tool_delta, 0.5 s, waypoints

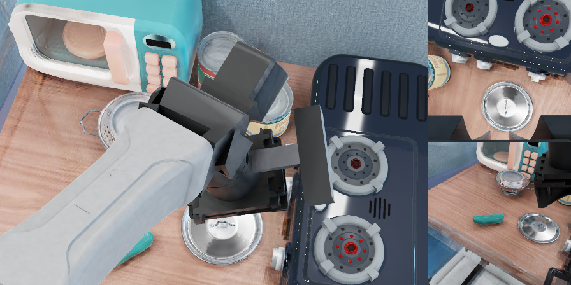R -2 712 315, 26 95 17, 7 16 -98, 23. Camera 793, 0 88 48, 100 0 0

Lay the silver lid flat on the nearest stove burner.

R495510561481488500501
